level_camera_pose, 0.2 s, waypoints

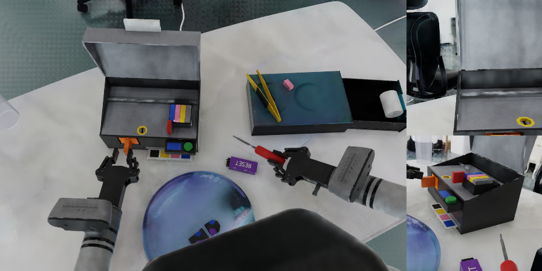R 168 658 246, -69 51 51, 53 -11 84, 20. L -181 641 247, 4 28 96, 100 0 -5, 27. Camera 725, 0 91 42, 100 0 0
R542664311431551551553489584020 L455660312504528596600500495027

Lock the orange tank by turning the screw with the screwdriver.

R544671313433546558564498577007 L455660312505528596600500494028
